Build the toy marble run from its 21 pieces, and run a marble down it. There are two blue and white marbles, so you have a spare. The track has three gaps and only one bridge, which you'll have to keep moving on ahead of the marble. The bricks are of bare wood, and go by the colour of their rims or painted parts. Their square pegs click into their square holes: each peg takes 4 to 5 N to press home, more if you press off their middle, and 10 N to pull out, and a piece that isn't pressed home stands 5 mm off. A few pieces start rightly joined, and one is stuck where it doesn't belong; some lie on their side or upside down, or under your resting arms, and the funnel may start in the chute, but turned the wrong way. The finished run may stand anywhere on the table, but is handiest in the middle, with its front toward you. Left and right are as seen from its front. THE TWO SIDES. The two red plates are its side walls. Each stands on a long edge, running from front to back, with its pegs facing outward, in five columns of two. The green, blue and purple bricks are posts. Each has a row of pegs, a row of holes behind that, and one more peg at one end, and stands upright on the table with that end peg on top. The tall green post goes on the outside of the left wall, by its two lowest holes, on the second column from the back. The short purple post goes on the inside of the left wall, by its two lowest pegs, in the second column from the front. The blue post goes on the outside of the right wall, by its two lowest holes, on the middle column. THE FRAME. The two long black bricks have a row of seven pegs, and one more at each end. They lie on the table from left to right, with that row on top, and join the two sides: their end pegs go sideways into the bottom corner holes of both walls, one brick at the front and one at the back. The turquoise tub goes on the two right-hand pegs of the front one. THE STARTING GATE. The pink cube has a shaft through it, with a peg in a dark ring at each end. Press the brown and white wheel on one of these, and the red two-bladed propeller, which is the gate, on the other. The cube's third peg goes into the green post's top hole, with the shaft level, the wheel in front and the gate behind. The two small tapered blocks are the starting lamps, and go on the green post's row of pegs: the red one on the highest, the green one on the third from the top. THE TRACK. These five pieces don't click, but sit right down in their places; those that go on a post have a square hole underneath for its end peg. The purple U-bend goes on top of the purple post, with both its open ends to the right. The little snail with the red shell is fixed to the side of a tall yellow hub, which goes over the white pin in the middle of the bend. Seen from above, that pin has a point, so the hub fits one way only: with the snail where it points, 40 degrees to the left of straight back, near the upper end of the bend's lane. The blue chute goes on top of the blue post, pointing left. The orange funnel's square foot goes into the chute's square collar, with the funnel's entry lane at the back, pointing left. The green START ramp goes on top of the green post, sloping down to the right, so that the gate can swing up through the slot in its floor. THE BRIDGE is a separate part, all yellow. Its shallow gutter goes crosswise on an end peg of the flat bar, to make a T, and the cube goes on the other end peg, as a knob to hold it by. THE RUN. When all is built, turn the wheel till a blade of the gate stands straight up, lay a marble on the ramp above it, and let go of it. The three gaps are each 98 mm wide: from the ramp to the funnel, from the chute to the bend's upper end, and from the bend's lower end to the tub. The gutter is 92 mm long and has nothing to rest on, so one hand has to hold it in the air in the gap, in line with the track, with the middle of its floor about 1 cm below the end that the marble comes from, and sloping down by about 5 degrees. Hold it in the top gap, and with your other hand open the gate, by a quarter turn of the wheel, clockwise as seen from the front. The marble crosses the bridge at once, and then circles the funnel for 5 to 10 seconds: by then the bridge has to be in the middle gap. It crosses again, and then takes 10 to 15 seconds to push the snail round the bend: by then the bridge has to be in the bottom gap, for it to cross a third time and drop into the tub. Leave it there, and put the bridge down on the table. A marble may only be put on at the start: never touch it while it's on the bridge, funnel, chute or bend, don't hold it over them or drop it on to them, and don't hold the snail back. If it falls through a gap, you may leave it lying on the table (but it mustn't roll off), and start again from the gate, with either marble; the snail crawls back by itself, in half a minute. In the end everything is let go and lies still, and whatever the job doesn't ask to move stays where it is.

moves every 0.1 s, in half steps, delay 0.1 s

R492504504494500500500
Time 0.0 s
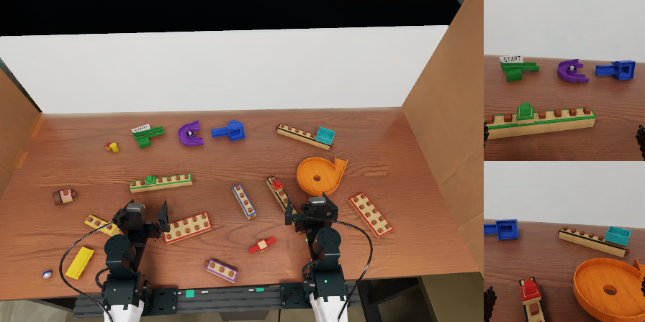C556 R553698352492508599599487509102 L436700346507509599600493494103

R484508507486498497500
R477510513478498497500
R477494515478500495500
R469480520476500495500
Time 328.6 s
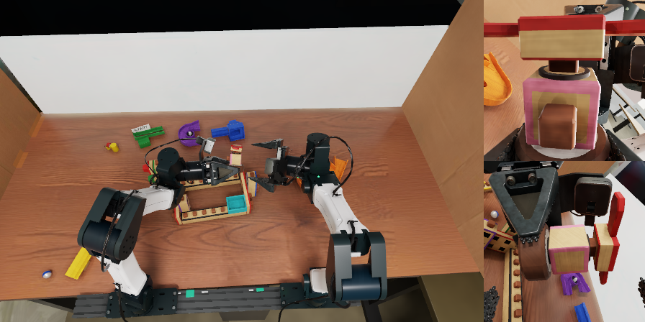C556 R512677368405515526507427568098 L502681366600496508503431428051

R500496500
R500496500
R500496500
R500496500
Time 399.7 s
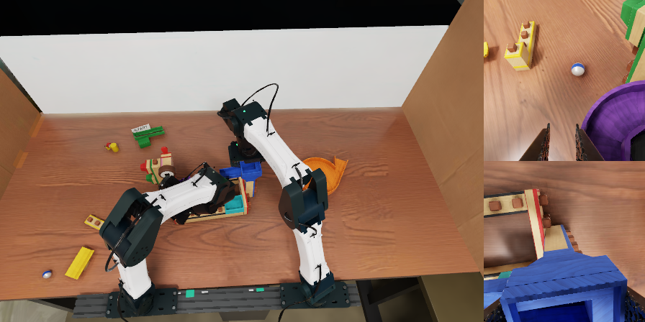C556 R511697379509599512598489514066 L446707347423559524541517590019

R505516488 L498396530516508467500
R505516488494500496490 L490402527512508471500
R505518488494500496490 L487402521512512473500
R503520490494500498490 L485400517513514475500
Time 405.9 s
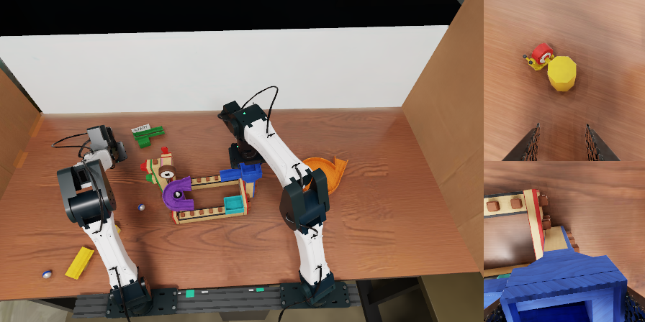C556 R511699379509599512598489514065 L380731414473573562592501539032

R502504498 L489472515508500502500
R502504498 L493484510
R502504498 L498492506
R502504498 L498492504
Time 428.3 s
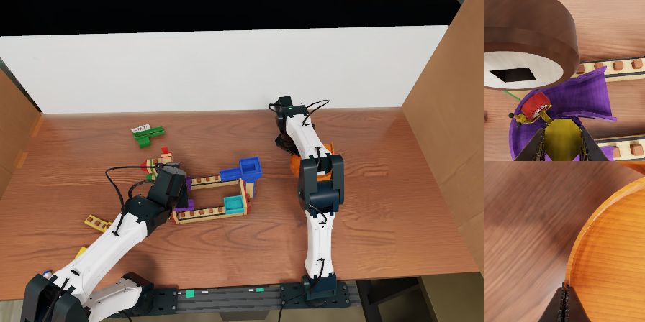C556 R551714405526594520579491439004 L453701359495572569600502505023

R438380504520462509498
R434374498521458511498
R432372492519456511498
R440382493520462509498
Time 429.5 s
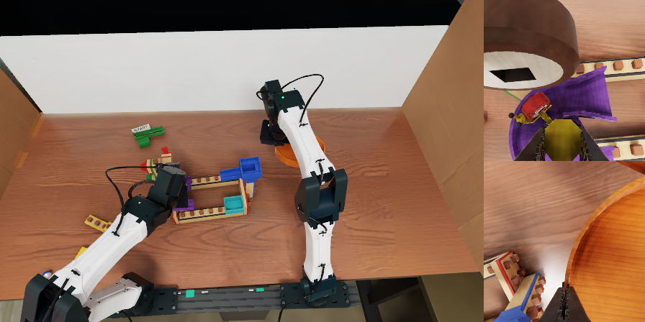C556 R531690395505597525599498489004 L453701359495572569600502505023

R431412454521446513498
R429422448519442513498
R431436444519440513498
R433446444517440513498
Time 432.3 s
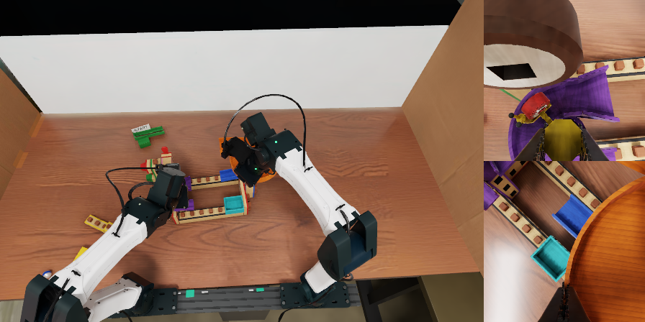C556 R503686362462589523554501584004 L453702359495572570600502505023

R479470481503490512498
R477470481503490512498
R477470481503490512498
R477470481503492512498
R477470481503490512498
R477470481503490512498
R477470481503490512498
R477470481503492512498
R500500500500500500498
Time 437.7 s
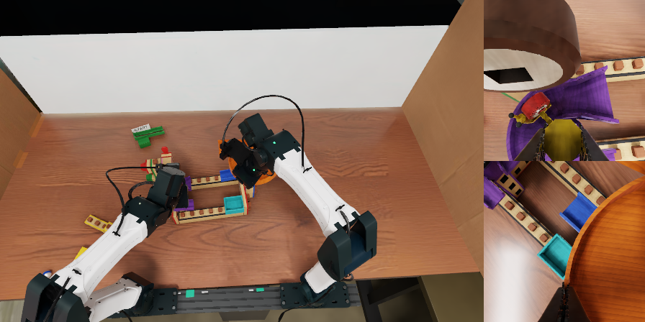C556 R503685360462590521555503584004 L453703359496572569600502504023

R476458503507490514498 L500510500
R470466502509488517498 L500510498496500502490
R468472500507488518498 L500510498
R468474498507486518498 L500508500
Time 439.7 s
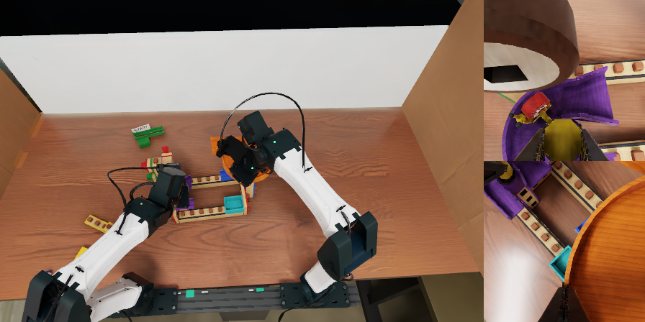C556 R499682360455587520551506586004 L453704361496571571600501504023

R498488498 L497528490
R498488498 L497528490
R498488498 L497528490
R500488498 L497528490
R500488498 L497528490
R498488498 L497528490
R500488498 L497526490494500502490
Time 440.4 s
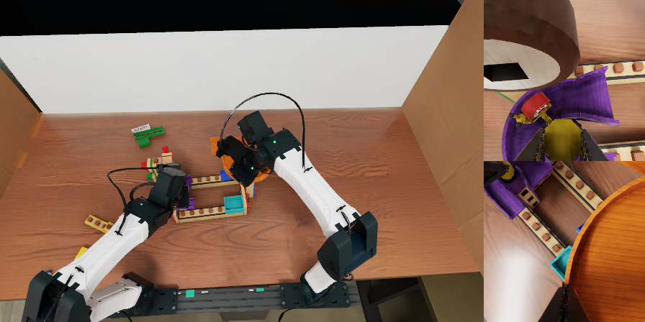C556 R499682360454587520550506586004 L453704361496570571600501504023

R500488498 L497526490494500502490
R500488498 L497526490494500504490
R500488498 L497526490494500504490
R500488498 L497526490494500504490
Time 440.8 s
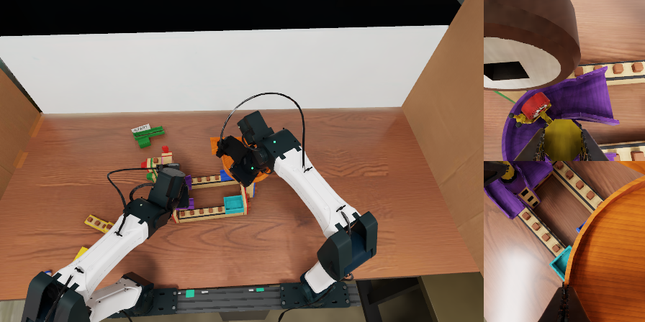C556 R499682360454587520550506586004 L453704361496570571600501504023

R502490498 L496516492494500502490
R504494500502502498498 L498510494
R504498502 L498504496496500502490
R504502502 L500498496
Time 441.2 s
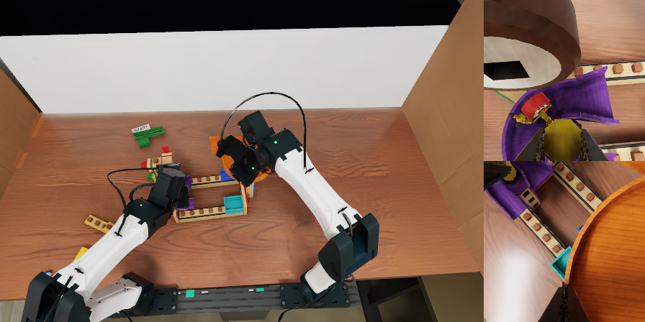C556 R499681360454586521550506587004 L453704361496570571600501504023

R506504504500504496498 L500490498498500500490
R508506504500506496498 L500486500
R510508505500506494498 L500484500
R514512507498508492498 L498486500500502502490
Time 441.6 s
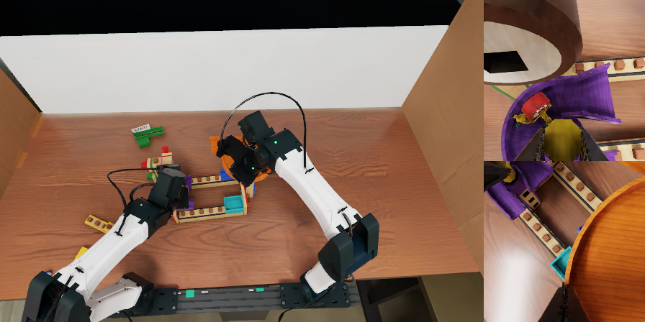C556 R499681360454586521550506587004 L453704360496571570600501504023

R512512507498508492498 L498486500
R512510505498508494498 L498486500
R510510505498508494498 L498486500
R510510505498506494498 L498486500
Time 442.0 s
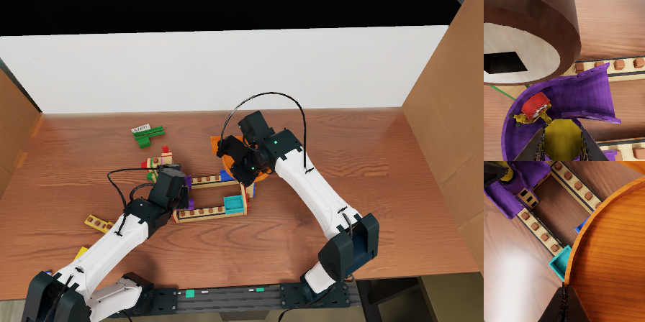C556 R499681360455586521550505586004 L453704360496571570600502504023

R510510505498506494498 L498486500
R510510505498506494498 L498486500
R510510505498508494498 L498488500
R510510505498508494498 L498490502
R508508504498506496498 L498492502
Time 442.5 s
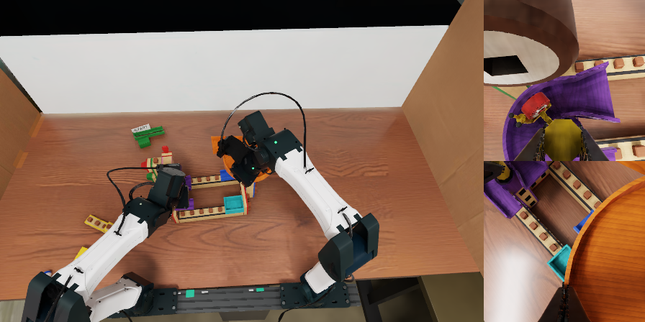C556 R499681360455587522551504586003 L453704360496572570600502503023

R506508502498504496498 L498492502
R506508502 L498492502
R506508502 L498492502
R504508502 L498492502
R504508502 L498492502
R504508502 L500494500
R504508502 L500494500
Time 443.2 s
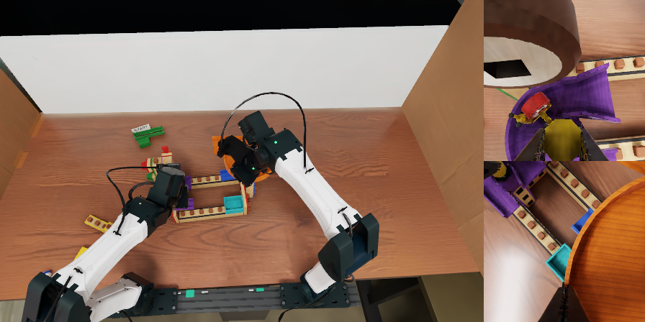C556 R500682360456587522551504586003 L453703360496572570600502503023

R504508502 L500496500
R504506502
R504508502
R502506502
R502506502
R502506502
R502506502
R502506502
R502506502
R500506500
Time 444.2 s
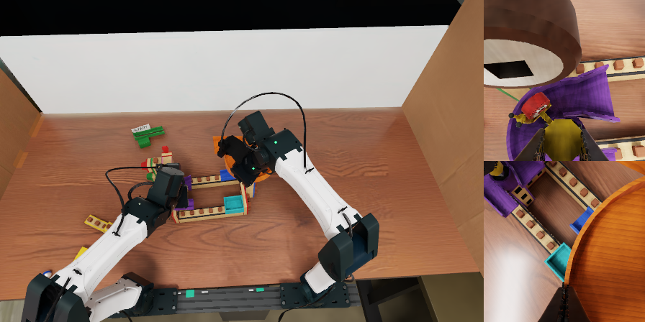C556 R500682360457587523552504585003 L453703360496571570600502503023

R500506500
R500506500
R500506500
R500506500
R500510500 L500502502
R500512500 L502504502
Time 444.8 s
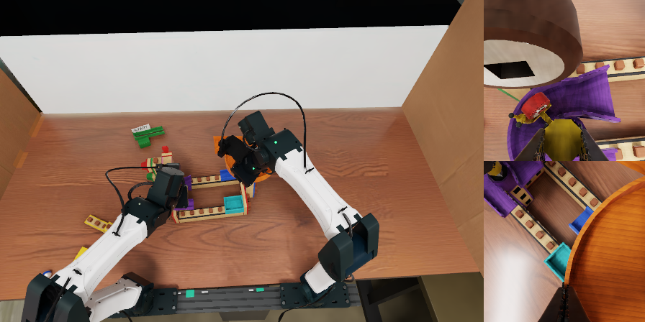C556 R500682360457588523553504585003 L453703360496571570600502503023

R500514500 L502506502498500500490
R498512502 L502508502
R498508504 L502510502496500500490
R498502504 L502514502
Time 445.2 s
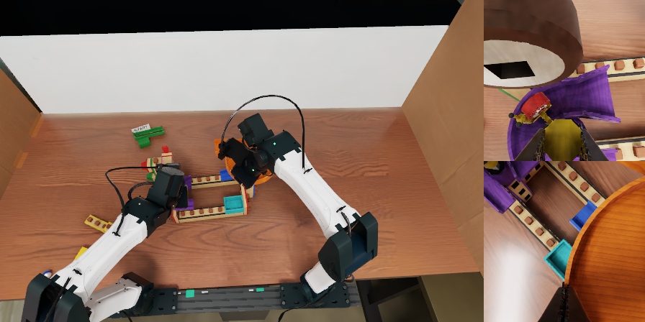C556 R501685360458588521553505585003 L453703360496571570600502503023

R498498504 L502514502494500502490
R498498502 L502516502494500502490
L502516502
L500514500
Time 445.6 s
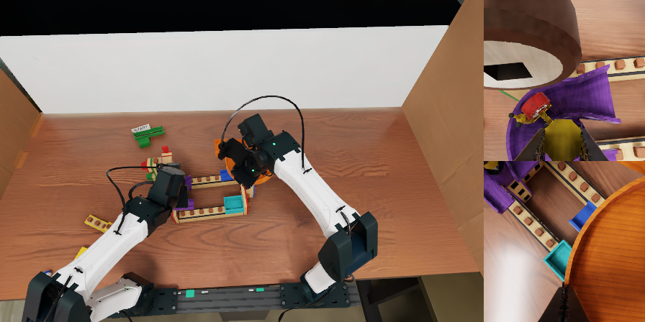C556 R500685360458588521553504585003 L453703360496572570600503503023

L500514500
R498496502 L500514500
L500514500
L500514500
L500514500
L500512500
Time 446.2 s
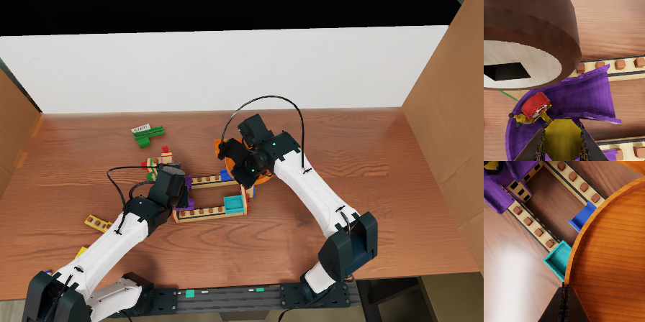C556 R500685360458588522553504585003 L453704360496572569600503503023

L500510500
L498506500
hold
hold
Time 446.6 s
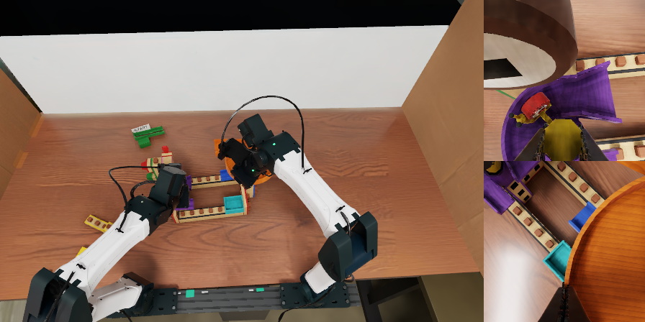C556 R500685360458588522553504585003 L453705360496573568600503503023

hold
R500500500 L498504498
R500504500 L498506498
R500508500 L498508498
R502512496 L498512498
R502512496 L498514498
R502512494 L498518498
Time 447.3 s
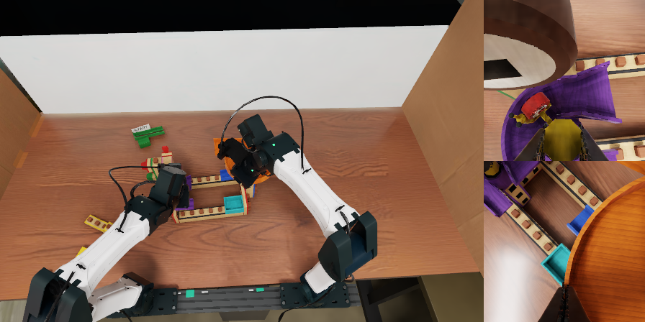C556 R500686361457588523553503585003 L453705360496573568600503503023

R502512494 L496520496
R500512494 L496522496
R500510494 L496520496
R500504496 L496516496
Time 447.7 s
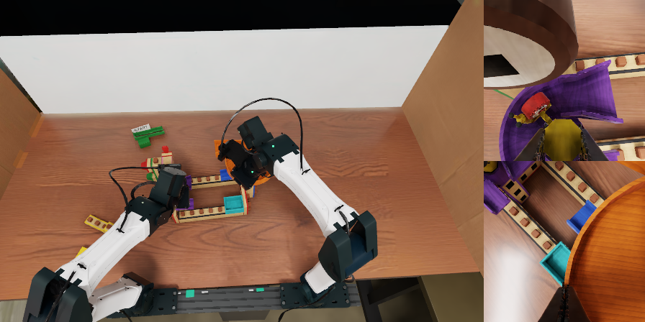C556 R500687361458588522553504585003 L453706360496573569600503503023

R500502496 L496514496
R500502496 L498514496
R500502496 L496514496
R500502496 L496514496
R500502496 L496514496
R500502496 L498514496
R500502496 L498514496
L496512496
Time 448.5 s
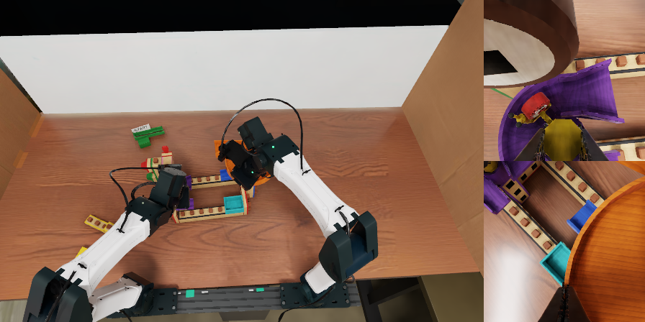C556 R500688361458588523553504585003 L453706361496573569600503503023

L496512496
L498512496
L496512496
R500500498500500500527 L498506498500500500514
R500500500500500500527 L500500500500500500511
R504492498500500500517 L500494492500500500509
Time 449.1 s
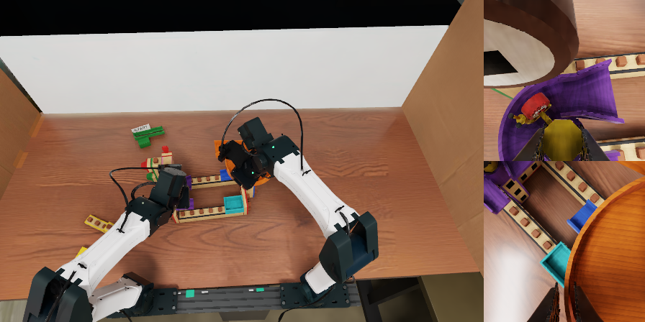C556 R500688361458588523553503585021 L453706361496572569600503503029

R508486496 L501488486
R512474493 L501476478
R516462493 L503462476
R516440499504498508500 L510442471506500496500
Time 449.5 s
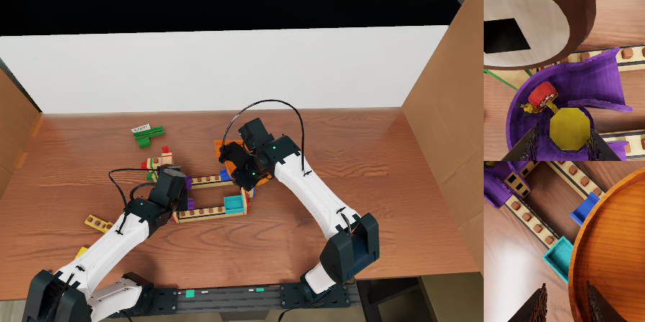C556 R502687359459589521553505585029 L452706358494574566600505503033

R518420505507496514500 L514424469508500494500
R509426515509492525500 L513406475510500495500
R499440520510488533500 L511396483510498495500
R491456520508486533500 L511402489510498495500
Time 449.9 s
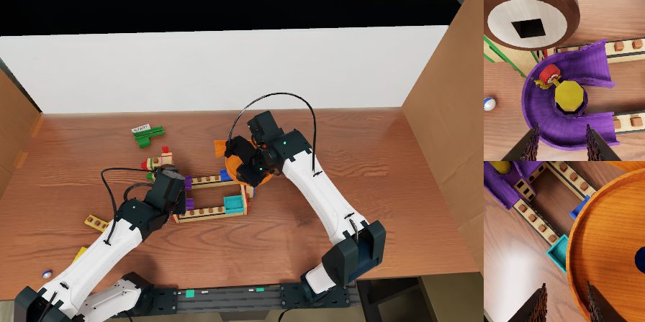C556 R504679359453586522552507585029 L453697352494575566600505502033

R487466517508484533500 L508402498508498494500
R487476513508482533500 L506400502508498494500
R489484511506482532500 L506400508506498494500
R494490508504482530500 L502412528506494494500
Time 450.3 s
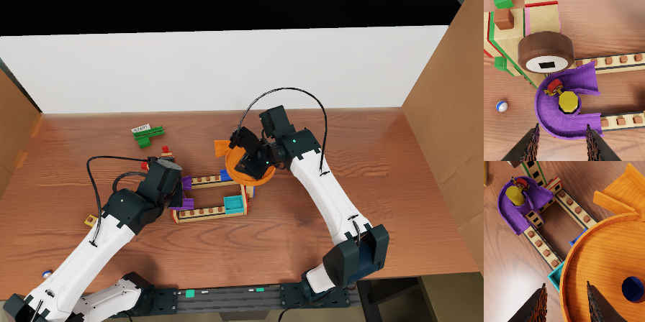C556 R502674363438575524545509589029 L453682351495574568600504503033

R496490508506482530500 L501422546504492494500
R496488506506482530500 L497432554502490496500
R500486504508482531500 L494448562502490494533
R502484502510482531500 L492458570502490494533
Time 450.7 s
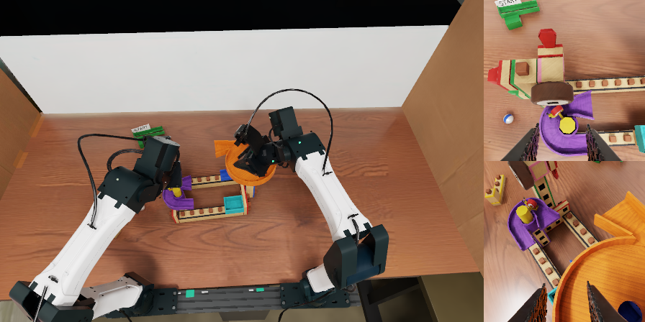C556 R501673366426564523538510592029 L453670359492572569600503509042

R504484502510482531500 L492466574502492494515
R506484498510480531500 L490470576502494494500
R510484497512480529500 L488472577502496492500
R512484495512480529500 L486472577504496492500
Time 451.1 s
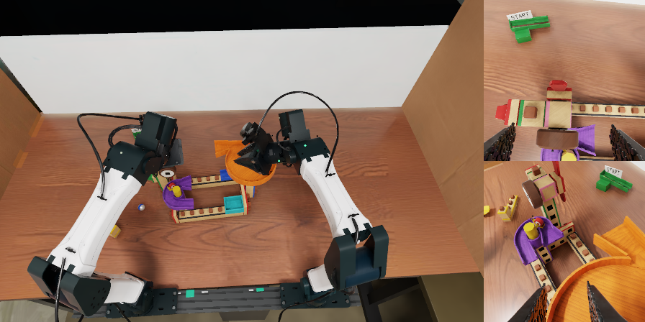C556 R502672368416550522529508595029 L449666372486572568598502518066

R514482493514480529500 L483476579504496494500
R517482491514480527500 L480480577504496494500
R519484489514482527500 L475484579504496494500
R513486489511486519500 L472486576504496494500
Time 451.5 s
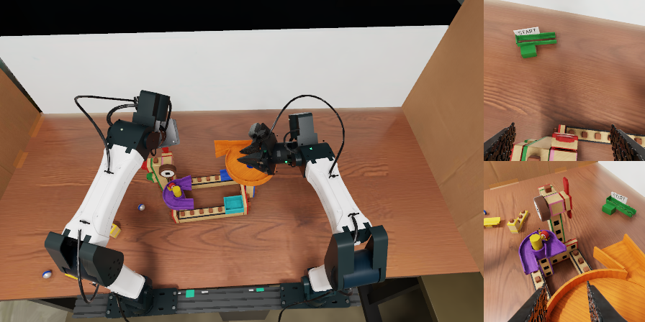C556 R504670368409537519521502598029 L444664385483572567597500525066

R509490488503490512500 L470490576506498494500
R506492492502494508500 L468492574506498494500
R508496498 L464496570504498494500
R508498500 L460498570504498496500
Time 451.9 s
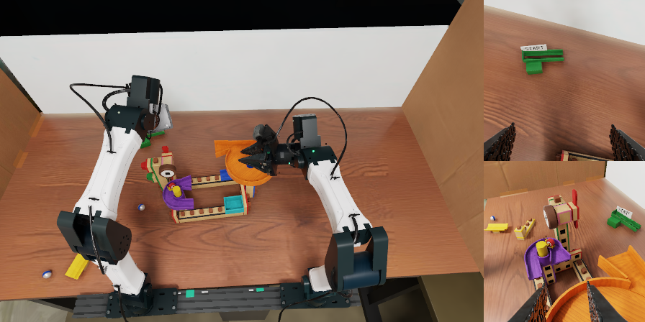C556 R504668367406531516516500599029 L437664398480571568595498531066

R508498502 L460500570504498496500
R508500502 L456502568504498496500
R508500502 L452506565506498496500
R508500502 L450508561506498496500
